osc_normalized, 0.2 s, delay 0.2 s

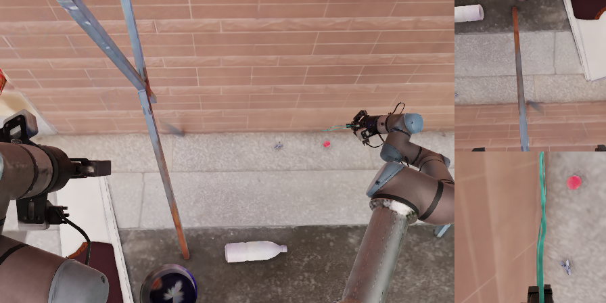R 915 -464 373, 46 44 -77, -85 -2 -53, 5. L 376 361 1038, 48 -1 -88, 1 100 -1, 88. Camera 82 73 1631, 49 0 -87, 1 -100 0

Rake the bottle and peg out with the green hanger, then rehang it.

[-0.001, -0.001, -0.003, 0.000, 0.000, 0.000, 1.00, 0.000, 0.000, 0.000, 0.000, 0.000, 0.000, -1.00]
